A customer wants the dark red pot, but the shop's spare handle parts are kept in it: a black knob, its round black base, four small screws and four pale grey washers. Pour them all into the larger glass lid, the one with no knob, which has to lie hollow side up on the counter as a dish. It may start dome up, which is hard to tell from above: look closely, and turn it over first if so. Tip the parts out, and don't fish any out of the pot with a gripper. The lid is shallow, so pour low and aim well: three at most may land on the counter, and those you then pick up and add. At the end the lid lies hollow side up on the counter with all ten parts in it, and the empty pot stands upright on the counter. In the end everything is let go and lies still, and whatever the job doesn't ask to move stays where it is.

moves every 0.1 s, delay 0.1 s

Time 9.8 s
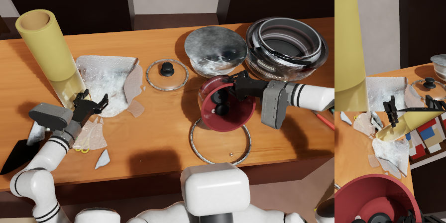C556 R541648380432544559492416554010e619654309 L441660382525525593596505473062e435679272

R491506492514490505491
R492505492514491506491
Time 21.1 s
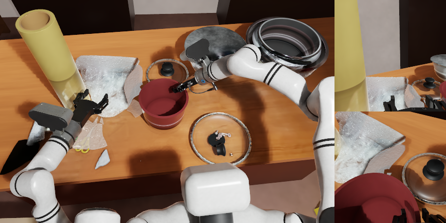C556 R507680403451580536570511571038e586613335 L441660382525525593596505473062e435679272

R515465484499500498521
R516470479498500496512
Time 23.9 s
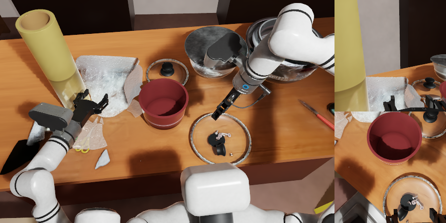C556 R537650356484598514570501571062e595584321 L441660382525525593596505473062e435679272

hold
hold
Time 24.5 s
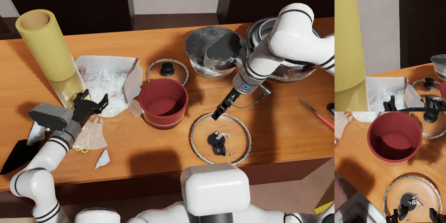C556 R537650355484598514570501572062e595584321 L441660382525525593596505473062e435679272

hold
hold
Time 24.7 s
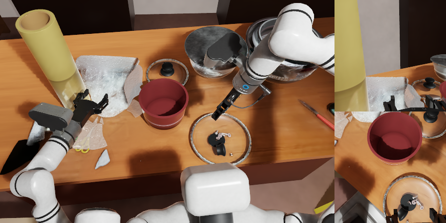C556 R537650355484598514570501572062e595584321 L441660382525525593596505473062e435679272

hold
hold
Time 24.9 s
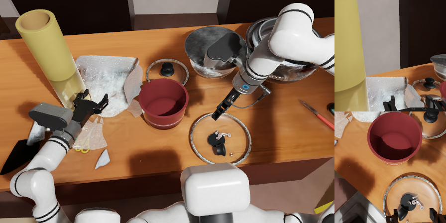C556 R537650355484598514570501572062e595584321 L441660382525525593596505473062e435679272

done
